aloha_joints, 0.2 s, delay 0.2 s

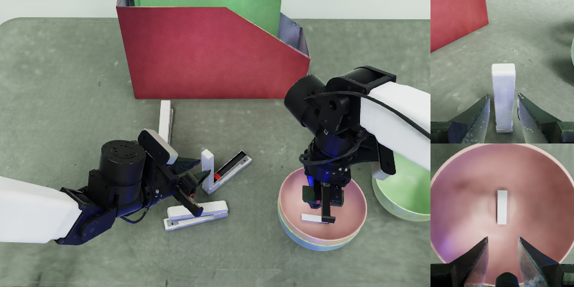R joints 31 89 70 -69 1 128, 243 -163 103, 0 0 -100, -99 13 0, 26. L joints -38 89 28 36 9 6, 307 31 88, 61 -68 -42, -74 -67 0, 27. Camera -111 -6 691, 62 1 -78, 2 -100 0
[-0.665, 1.545, 0.493, 0.635, 0.157, 0.107, 0.30, 0.540, 1.546, 1.226, -1.208, 0.013, 2.241, 0.29]

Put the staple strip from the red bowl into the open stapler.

[-0.665, 1.545, 0.493, 0.635, 0.157, 0.107, 0.29, 0.524, 1.571, 1.100, -1.053, -0.003, 2.227, 0.29]
